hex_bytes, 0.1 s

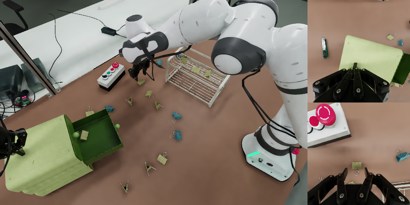R -77 727 680, 1 100 0, 70 0 72, 63. L -437 546 173, 1 100 0, 72 -1 69, 0. Camera 780, 0 83 56, 100 0 0

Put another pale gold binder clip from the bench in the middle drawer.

7FE80585F800800800494800800800800800800FFF
